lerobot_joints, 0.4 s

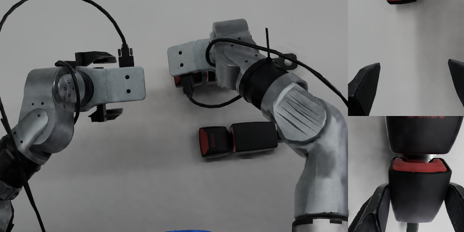R joints -86 -24 100 42 32 31 53, 355 -99 36, 7 -2 -100, 100 2 7, 50. L joints -55 50 -44 -10 4 43 -69, 323 81 102, 22 -40 -89, -97 2 -25, 70. Camera 88 10 964, 20 -2 -98, -10 -100 0
{"right_j1.pos": -86.5, "right_j2.pos": -24.4, "right_j3.pos": 99.5, "right_j4.pos": 41.7, "right_j5.pos": 31.5, "right_j6.pos": 31.4, "right_j7.pos": 53.2, "right_grip.pos": 61, "left_j1.pos": -55.4, "left_j2.pos": 50.5, "left_j3.pos": -43.6, "left_j4.pos": -10.0, "left_j5.pos": 3.5, "left_j6.pos": 43.4, "left_j7.pos": -68.7, "left_grip.pos": 85}

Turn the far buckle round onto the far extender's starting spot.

{"right_j1.pos": -84.7, "right_j2.pos": -22.6, "right_j3.pos": 99.3, "right_j4.pos": 44.0, "right_j5.pos": 31.5, "right_j6.pos": 29.9, "right_j7.pos": 52.3, "right_grip.pos": 41, "left_j1.pos": -55.4, "left_j2.pos": 50.5, "left_j3.pos": -43.6, "left_j4.pos": -10.0, "left_j5.pos": 3.5, "left_j6.pos": 43.4, "left_j7.pos": -68.7, "left_grip.pos": 86}
